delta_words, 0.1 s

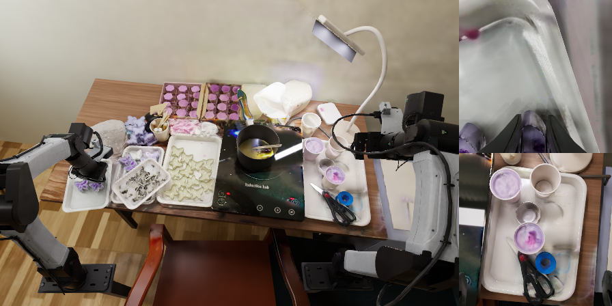R 402 615 402, 0 88 47, 100 0 0, 98. L -440 889 436, 4 100 4, 96 -3 -26, 19. Camera 916, 2 85 53, 100 -3 0

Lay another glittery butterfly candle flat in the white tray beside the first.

R right 0 L close 9
